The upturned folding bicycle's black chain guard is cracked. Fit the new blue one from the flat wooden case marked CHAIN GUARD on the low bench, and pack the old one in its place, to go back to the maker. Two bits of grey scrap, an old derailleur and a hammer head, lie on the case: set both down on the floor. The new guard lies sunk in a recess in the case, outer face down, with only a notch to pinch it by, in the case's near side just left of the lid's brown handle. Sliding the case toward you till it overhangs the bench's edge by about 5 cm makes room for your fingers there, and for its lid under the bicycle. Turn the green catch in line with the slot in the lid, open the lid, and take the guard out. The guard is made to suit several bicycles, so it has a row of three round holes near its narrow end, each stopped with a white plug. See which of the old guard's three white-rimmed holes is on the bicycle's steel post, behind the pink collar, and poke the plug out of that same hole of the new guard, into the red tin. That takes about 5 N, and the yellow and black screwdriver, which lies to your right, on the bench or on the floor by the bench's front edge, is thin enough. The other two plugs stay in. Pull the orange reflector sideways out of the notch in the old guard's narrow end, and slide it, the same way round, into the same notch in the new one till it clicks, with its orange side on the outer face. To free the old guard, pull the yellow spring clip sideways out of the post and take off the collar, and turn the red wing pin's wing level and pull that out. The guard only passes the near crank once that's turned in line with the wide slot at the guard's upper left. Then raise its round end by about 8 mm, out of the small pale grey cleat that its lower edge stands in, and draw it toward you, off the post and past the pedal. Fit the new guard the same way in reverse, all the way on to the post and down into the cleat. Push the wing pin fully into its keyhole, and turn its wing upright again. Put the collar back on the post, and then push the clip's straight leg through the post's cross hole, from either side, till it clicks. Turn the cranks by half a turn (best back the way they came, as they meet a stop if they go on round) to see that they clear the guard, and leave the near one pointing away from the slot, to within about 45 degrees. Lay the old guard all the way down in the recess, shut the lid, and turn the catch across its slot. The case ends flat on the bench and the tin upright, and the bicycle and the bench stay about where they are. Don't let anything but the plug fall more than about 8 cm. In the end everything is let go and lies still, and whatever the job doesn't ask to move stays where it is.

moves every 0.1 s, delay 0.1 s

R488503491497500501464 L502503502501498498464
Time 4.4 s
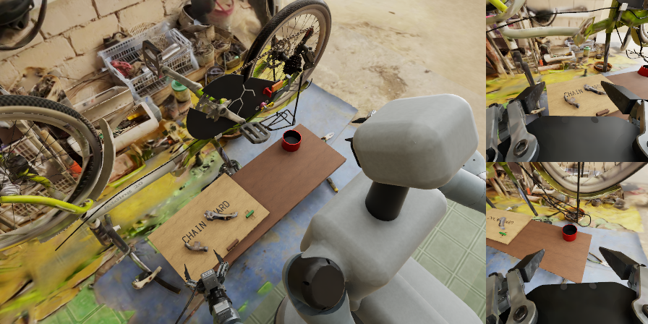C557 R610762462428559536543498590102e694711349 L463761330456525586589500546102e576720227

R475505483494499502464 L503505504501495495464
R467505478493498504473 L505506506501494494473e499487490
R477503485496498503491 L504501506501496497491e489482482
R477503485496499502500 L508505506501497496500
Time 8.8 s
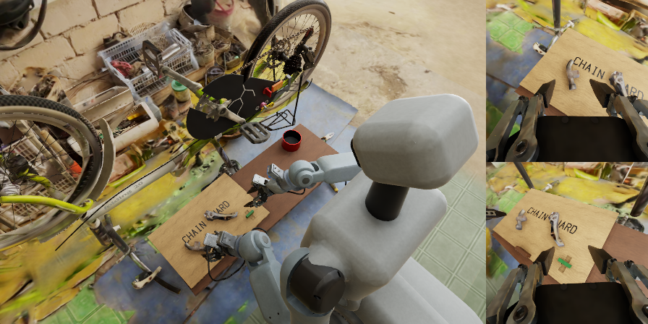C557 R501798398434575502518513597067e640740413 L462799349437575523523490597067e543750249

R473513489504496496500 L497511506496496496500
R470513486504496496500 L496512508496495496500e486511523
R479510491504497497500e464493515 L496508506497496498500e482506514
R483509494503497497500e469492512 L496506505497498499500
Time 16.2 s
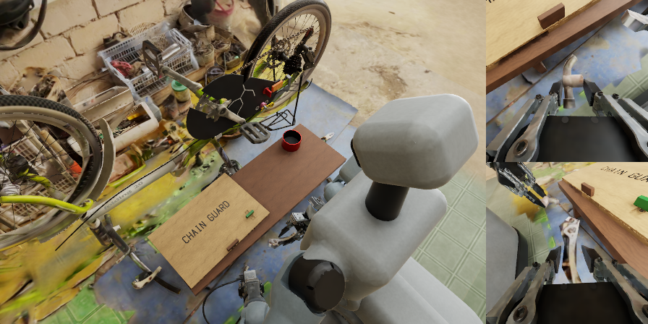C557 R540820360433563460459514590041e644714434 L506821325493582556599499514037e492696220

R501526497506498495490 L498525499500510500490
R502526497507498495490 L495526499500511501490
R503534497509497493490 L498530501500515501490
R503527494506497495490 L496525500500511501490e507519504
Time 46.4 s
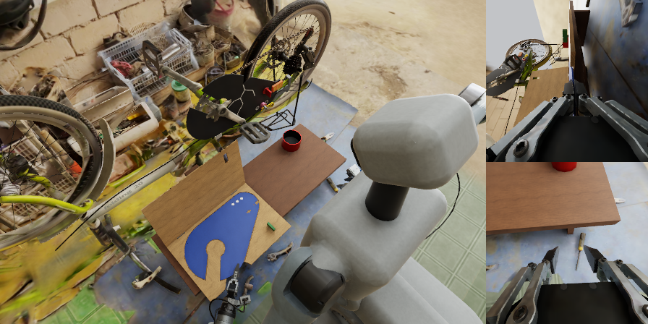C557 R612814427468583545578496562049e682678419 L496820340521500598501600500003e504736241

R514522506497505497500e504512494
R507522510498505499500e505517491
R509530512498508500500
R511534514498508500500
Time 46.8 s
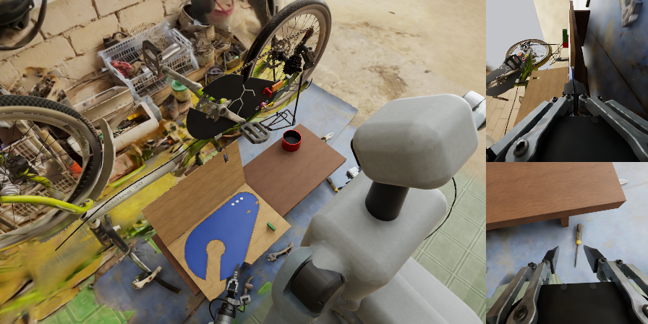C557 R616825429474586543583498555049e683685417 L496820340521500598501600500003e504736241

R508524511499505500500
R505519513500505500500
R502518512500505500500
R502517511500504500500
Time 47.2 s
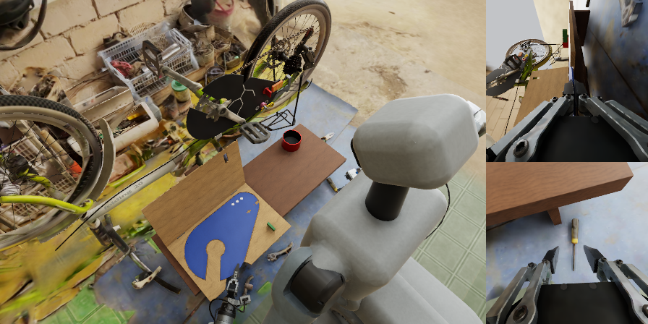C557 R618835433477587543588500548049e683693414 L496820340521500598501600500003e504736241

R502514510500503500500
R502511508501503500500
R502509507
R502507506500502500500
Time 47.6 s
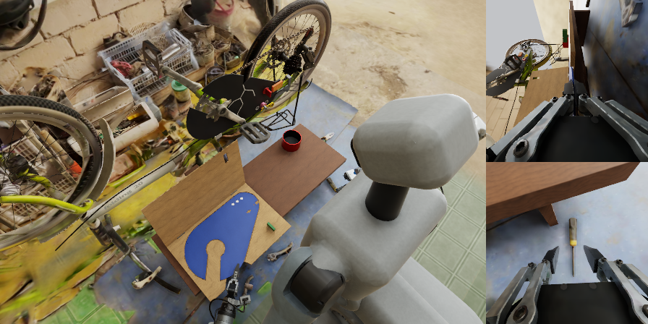C557 R619840435478587545590500544049e683698413 L496820340521500598501600500003e504736241

R502506506
R501505505
R501506504500502500500
R501506505
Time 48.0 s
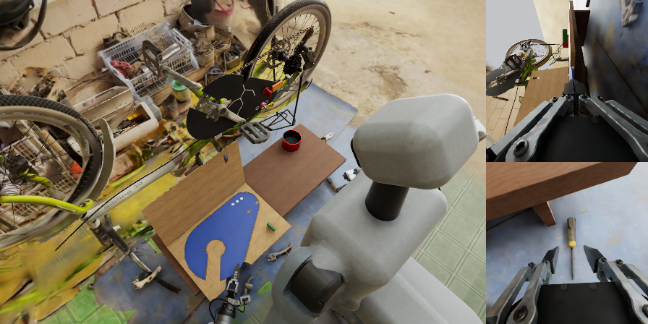C557 R619842437478587545590500543049e682700412 L496820340521500598501600500003e504736241

R500504504
R501501503
hold
hold
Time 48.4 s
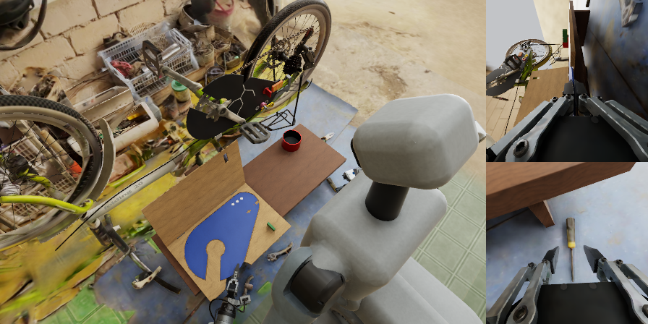C557 R619843438479587545591501542049e682702412 L496820340521500598501600500003e504736241

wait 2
R499511505500501500500
R497519509
R497519510500502500500
R499513509
R499510507
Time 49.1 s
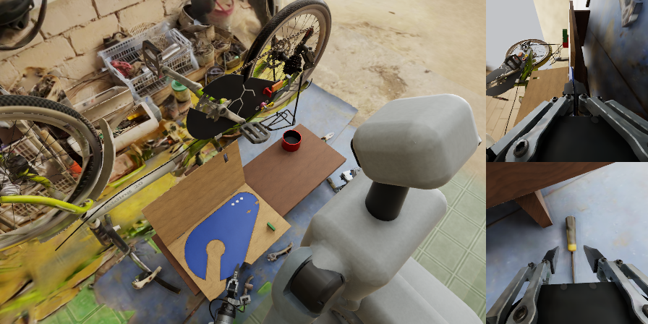C557 R618850440480587545592501540049e681707410 L496820340521500598501600500003e504736241

R499510506
R498508506
R498507505
R499506504
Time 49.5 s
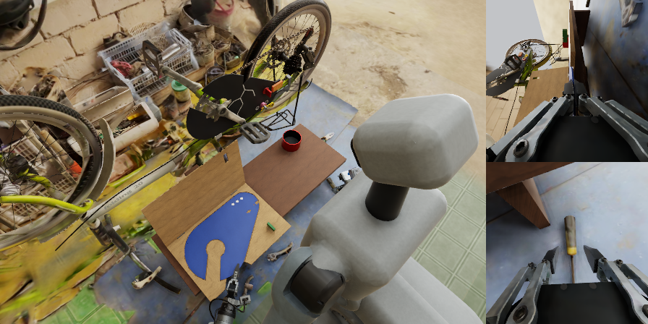C557 R617853442480587545592501540049e680710409 L496820340521500598501600500003e504736241

R499505503
R499505503
R498505504
R499504503
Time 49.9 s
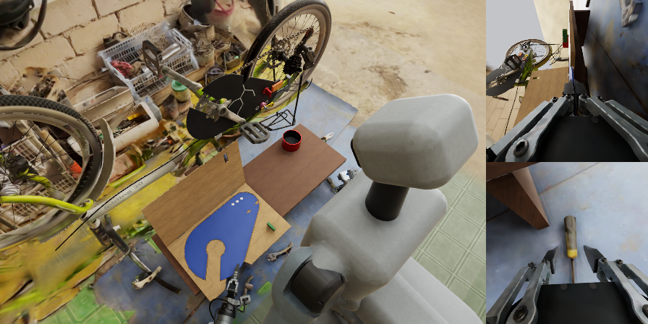C557 R617855443480587545592501540049e679712409 L496820340521500598501600500003e504736241

R500501502501500500460
R500500500500500500460
R500500500500500500460
R500500500500500499479
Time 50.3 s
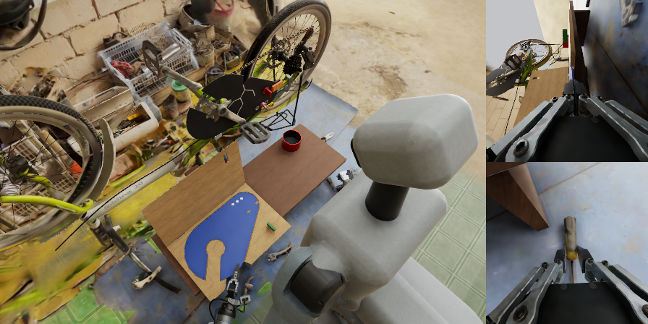C557 R617856444480587546592501540022e678713409 L496820340521500598501600500003e504736241

R500500500500500499479
R500500500500500500479
R500500500
hold
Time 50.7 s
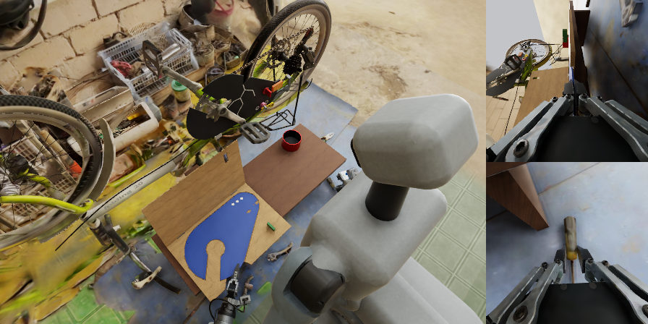C557 R617856444480587546592500540022e678713409 L496820340521500598501600500003e504736241

R501500500
hold
R502496497500508500490
R503492493500516500490
R498492485500519501490
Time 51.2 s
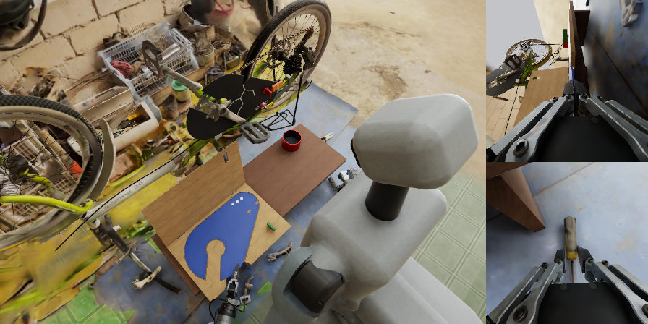C557 R618855444485587548595499532022e678713408 L496820340521500598501600500003e504736241

R498493480500519501490
R501496475499519501490
R502498473499519501490
R502500473499519501490
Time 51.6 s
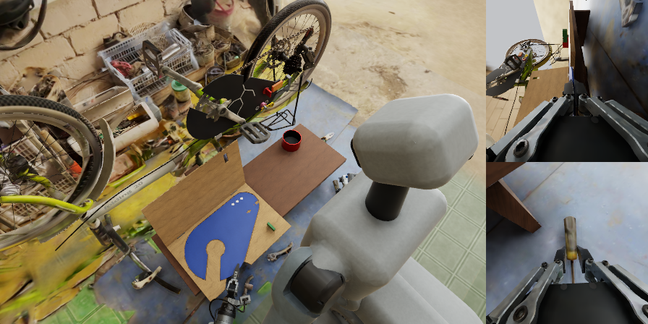C557 R620853437498586550600500504022e678718404 L496820340521500598501600500003e504736241

R501501475499517501490e501519475
R500500483500511500490e503515477
R502501487500511500490
R503502490500511500490
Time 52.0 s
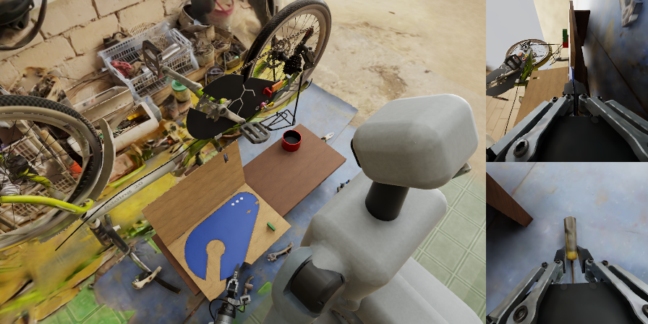C557 R621853428509587549599500483022e678724396 L496820340521500598501600500003e504736241

R501503489500510501490
R502502492500508500490e501512477
R502503494500508500490e501513474
R503504495500510500490
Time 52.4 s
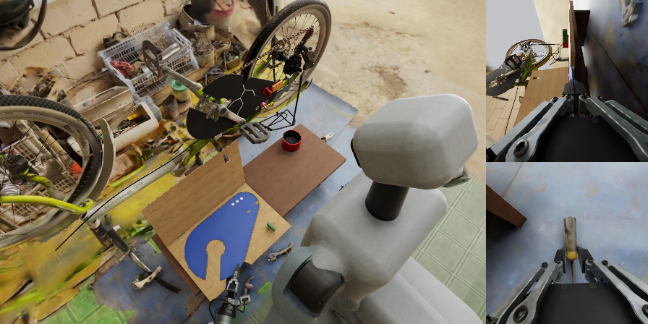C557 R621854424515587548595500470022e677729390 L496820340521500598501600500003e504736241

R503505497500510500490
R501505497500510500490
R500502500500507500490e497512477
R499501501500502500514e500508480
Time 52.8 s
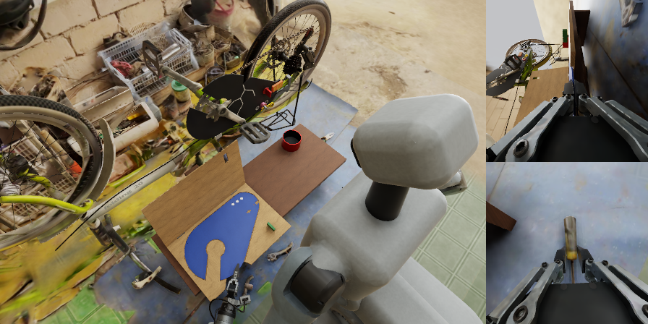C557 R622856423521587545591500458022e676733385 L496820340521500598501600500003e504736241

R502500500500501500513
R502500500500500500511
hold
hold
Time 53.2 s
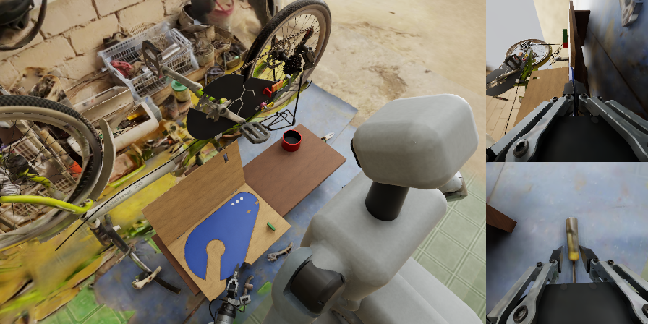C557 R622856423521587545590500457033e676734380 L496820340521500598501600500003e504736241

hold
hold
R499500500493500503500
R499501499486500506500
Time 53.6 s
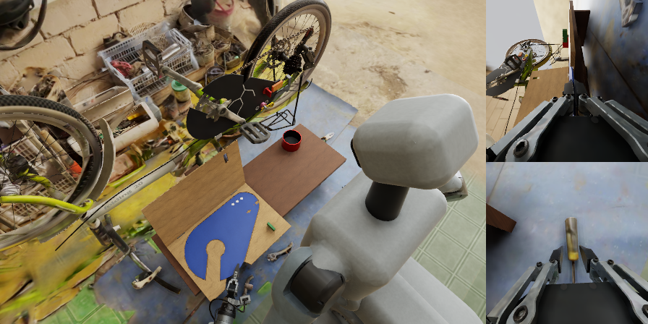C557 R622856422520588542590500457033e677733381 L496820340521500598501600500003e504736241

R501497506486500508500
R500497505485500508500
R501498503485500508500e510484508
R501498506486500508500e507487507
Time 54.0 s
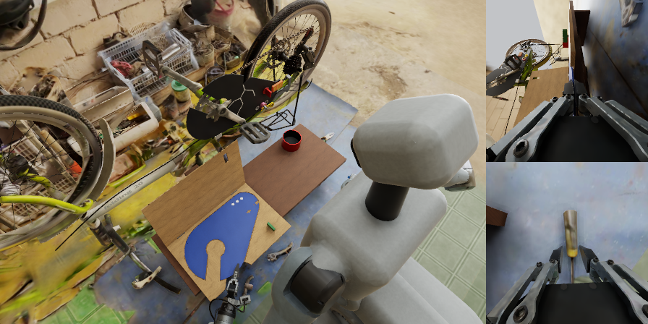C557 R621856421510597520590500457033e681726386 L496820340521500598501600500003e504736241

R504499504485501507500
R504499506485501507500
R503500506485500507500
R503500507485500507500
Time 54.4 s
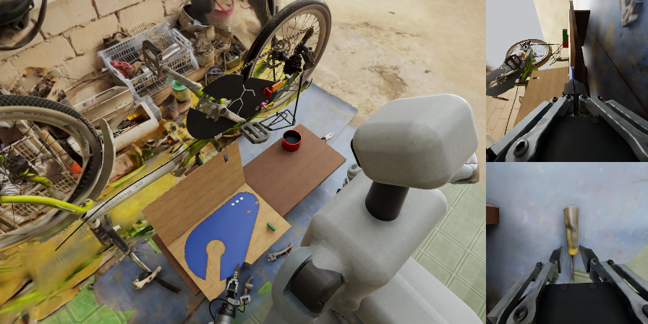C557 R621856420498600496590501457033e683722390 L496820340521500598501600500003e504736241

R503500507485501507500
R504500508485501507500
R505501508485501506500
R504501507485501506500
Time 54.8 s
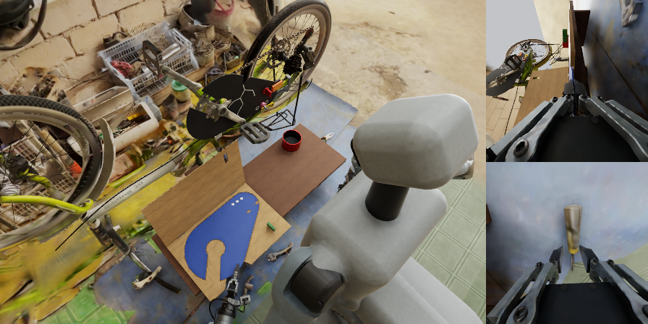C557 R620856420486595473590501457033e681722395 L496820340521500598501600500003e504736241

R502502505492501503467
R503503504498501500467
R501501500500500500477
R500501500500500500480
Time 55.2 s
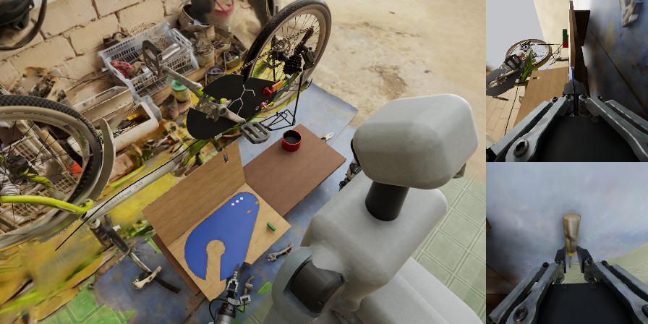C557 R621856421482591464590500456020e677725397 L496820340521500598501600500003e504736241

R500501500500500500480
R500501500500500500480
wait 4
R500501500500500500514
R500501500500500500508
R500501500500500500506
hold
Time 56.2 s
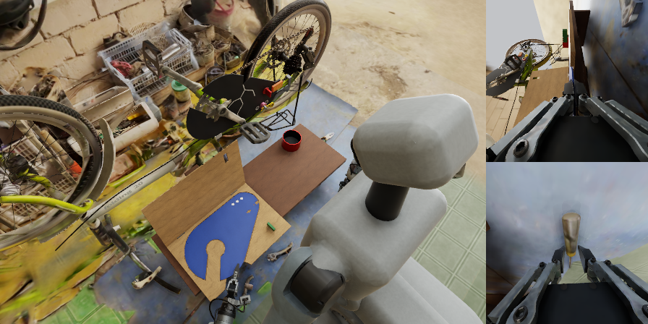C557 R621856421482591463590500456028e677725397 L496820340521500598501600500003e504736241

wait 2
R500502500
R500504500
R500503499500500500472
R500501500500500500472
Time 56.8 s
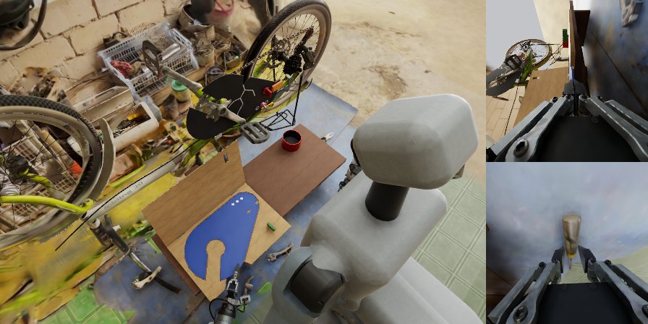C557 R621857421482591464590501456024e677725397 L496820340521500598501600500003e504736241

R501500500500500500480
R500500500500500500480
R500500500500500500480
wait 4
R501485500 L501494499
R501470500501499500490 L501489499
R502462501502498500490 L502484499
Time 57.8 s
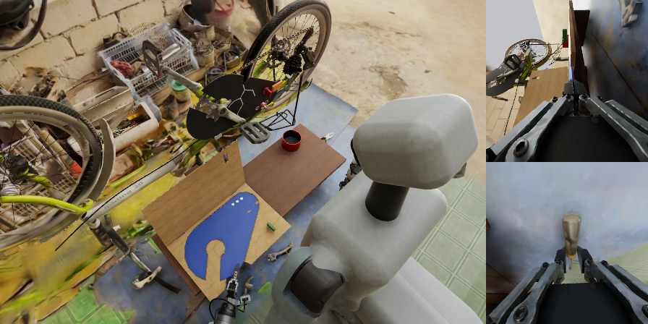C557 R621854421482591464590501456020e678723397 L496819339521501598500600499003e503735240

R500473499 L503486501
R503465497506495501490 L511467502
R506449497511493501490 L519447504
R505447496511492501490e524434508 L527449514503502499498
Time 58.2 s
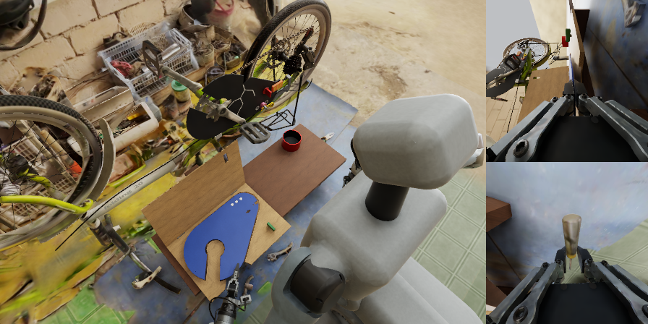C557 R623839422482594470591504459020e686709400 L497813338520505598499600496003e502729234

R502457491508493501490e515447504 L532464524503502499498
R504463491507494501490 L532472527503502499498
R503473495505495500490 L522478519503502500498
R503473495505496500490 L520480521503502500498
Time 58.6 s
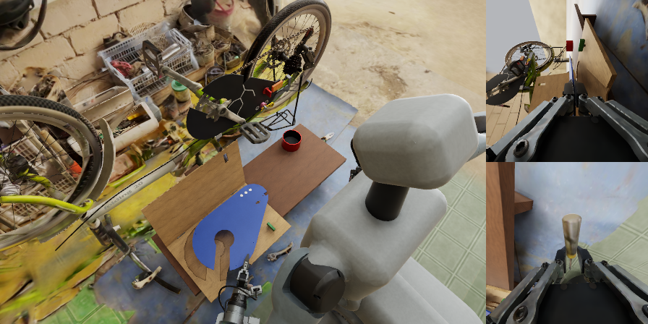C557 R624823421483597481594510468020e693687400 L507803345521505598500600495003e501721227

R504468497507495501490e519495458 L523484525
R502462497508495502490 L529481530503501500498e512508499
R500472498506497501490 L523483523503501499498
R497473502507496501490 L521482522503501499498
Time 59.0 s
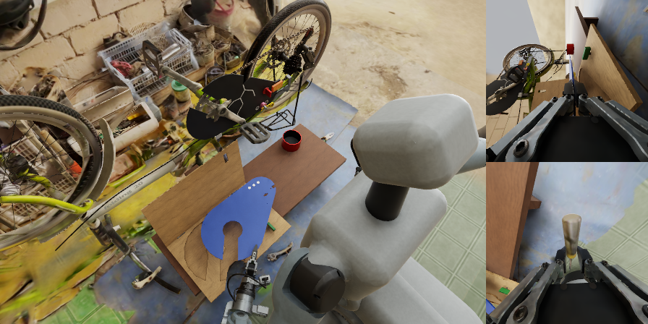C557 R626811421483598489596513475020e699684386 L515800354522506597499600494003e503722227

R497470504509495502490 L522485526502501500498
R496465504511495502490 L529481531503502500498
R497475502508496501490e505486480 L522482523503502500498
R493480503507496502490e503485488 L519482523503501500498
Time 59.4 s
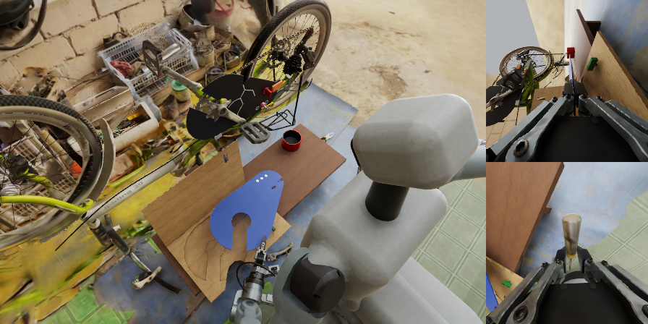C557 R626800422482598500597518483020e702681374 L523799362522508597499600492003e506726228

R493479508510496502490 L522484527502501501498
R491476509511496502490 L528481532503502500498
R492483505508497502490 L520482524503502500498
R490486507508497502490e501490494 L518483524503501500498
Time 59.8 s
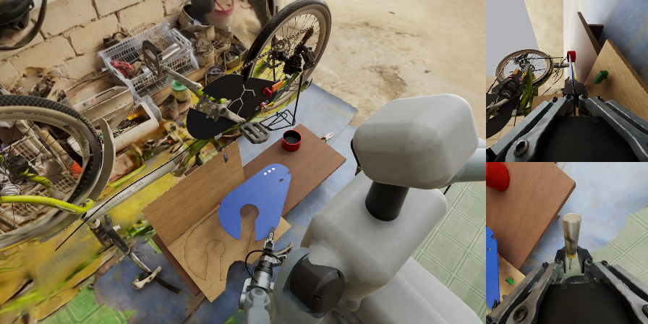C557 R624792426480597512597521491020e703678367 L531797371523510597499600490003e509730230

R489485511510496502490e501490494 L521485528
R487483512511495503490 L527482533503502500498
R491488507507498502490 L518484524503502501498
R490490508508498502490 L516483525503501501498e514513509
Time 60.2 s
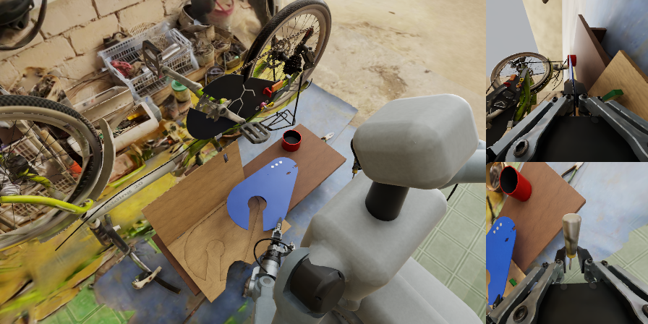C557 R620786430476594524597525499020e704676363 L539795380524511596499599489003e513735234

R487489513511497502490 L520486529e517517513
R484489512511497503490 L524482534503501500498
R487492508507497503490 L516485525
R487492509507497503490 L515485525503501500498
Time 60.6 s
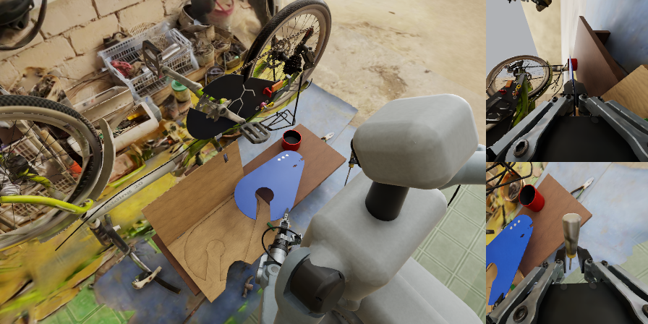C557 R615782435472589536596527507020e704676361 L547794390525512596498599488003e518741239

R486491514510497503490 L518488530
R483490515511497503490 L522486534502501500498
R488494509507498502490 L514487524
R486493509508497503490 L513487525503501501498
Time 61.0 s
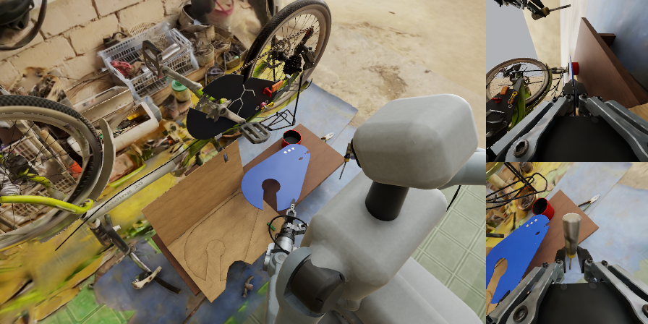C557 R611779441468583546595529514020e704678361 L554794400526514596498599486003e522747246

R483491514511497503490 L516490530
R482491515511497503490 L520489535502501501498
R488494509507497502490 L513490523
R486493513510497503490 L505496523
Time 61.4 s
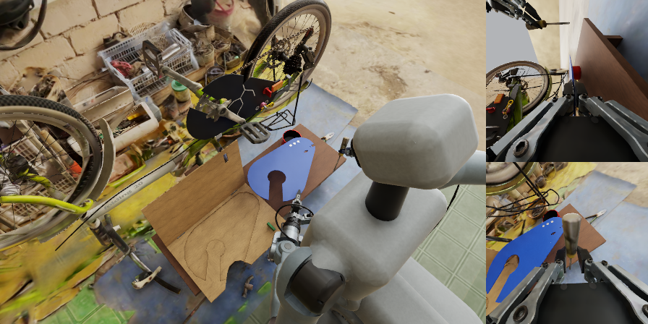C557 R605775446463574556593529523020e703680363 L561793410526515595497599485003e526752254

R480488522515496504490 L501504529
R484493513510497503490 L500501523
R484492514511496503490 L497505518
R479488521515495504490 L495510520
